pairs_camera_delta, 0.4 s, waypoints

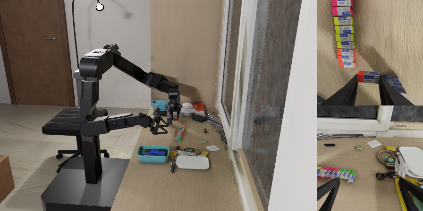R 45 138 1688, 94 35 2, -9 31 -95, 99. L 115 88 1957, 6 98 17, -97 2 24, 34. Camera 813, 0 -94 -34

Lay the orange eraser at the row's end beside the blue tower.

R: position x=+0 y=+2 z=-1 | L: position x=-41 y=+15 z=+0 rotation rx=-0.6 ry=+0.6 rz=+0.2 grip=-8
